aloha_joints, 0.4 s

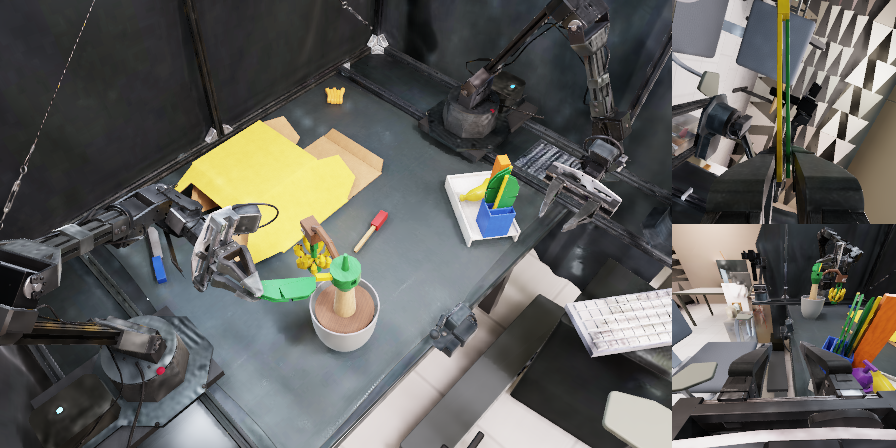R joints 92 27 32 92 -88 -31, -343 -256 120, 0 100 -6, 100 0 0, 42. L joints 28 -28 59 -68 104 15, -139 312 264, -99 -4 -15, -13 -36 92, 7. Camera -510 512 918, 45 -44 -78, -71 -71 0
[0.492, -0.483, 1.026, -1.195, 1.821, 0.254, 0.12, 1.597, 0.471, 0.566, 1.607, -1.532, -0.538, 0.67]

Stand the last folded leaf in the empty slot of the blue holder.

[0.609, -0.566, 1.041, -1.147, 1.946, 0.226, 0.00, 1.597, 0.471, 0.566, 1.607, -1.532, -0.538, 0.67]
